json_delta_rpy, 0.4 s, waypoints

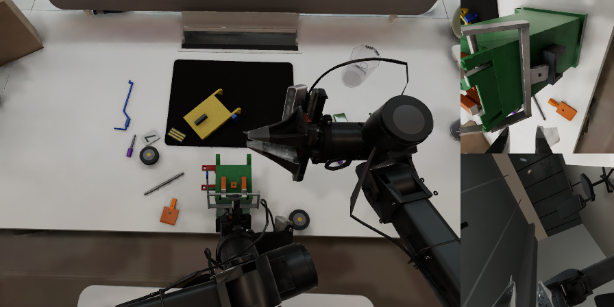R 314 -37 358, -3 100 1, -42 0 -91, 17. L 220 4 181, 58 19 -79, -80 -2 -59, 17. Camera 143 -4 756, 35 1 -94, 4 -100 0

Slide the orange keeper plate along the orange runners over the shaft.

{"right": {"grip": 0.21}, "left": {"position": {"x": -18.4, "y": 41.7, "z": 61.3}, "rotation": {"roll": -1.0, "pitch": 3.8, "yaw": -17.8}, "grip": 0.30}}
